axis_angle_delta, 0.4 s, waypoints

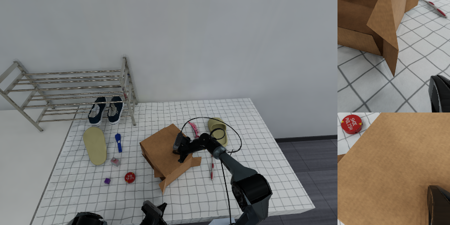R 351 -66 145, 21 60 -77, 93 -36 -3, 0. L 117 -4 63, 68 -58 -45, -62 -78 8, 0. Camera -73 -9 926, 67 -3 -74, -4 -100 1

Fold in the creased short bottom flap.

right position: 0.4 -0.5 -1.0; rotation: -0.43 -0.05 -0.90 1.7
left position: 2.6 -1.1 -1.2; rotation: 0.83 -0.33 0.45 6.2
